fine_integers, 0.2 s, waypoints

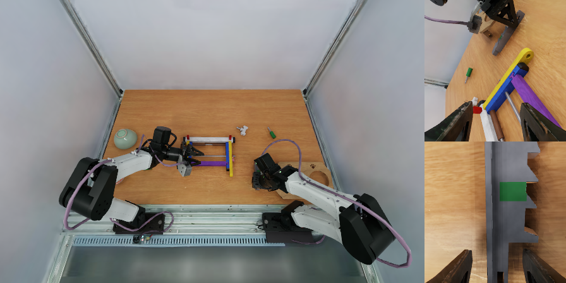R 171 -205 20, 26 13 -96, -5 -99 -15, 43. L 238 56 132, 1 -93 -36, -49 31 -81, 42. Camera -107 4 858, 51 0 -86, 0 -100 0
17121,-20521,2010,-29747,1019,-3912,4256,23813,5611,13165,6125,-23025,15783,4193

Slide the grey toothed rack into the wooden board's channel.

17430,-20309,1994,-29674,1017,-4006,4148,23813,5611,13165,6138,-23040,15780,4205
